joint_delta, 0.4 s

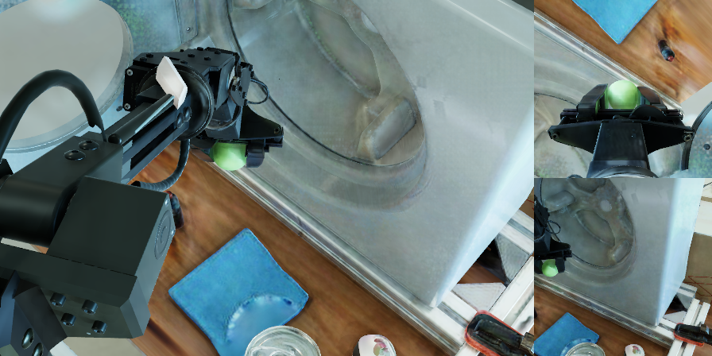R joints 30 2 33 1 39 -8, 263 160 142, 25 15 -96, -61 79 -4, 31. Camera 8 -135 680, 40 38 -83, 70 -72 0

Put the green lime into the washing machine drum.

R430532422500493528488
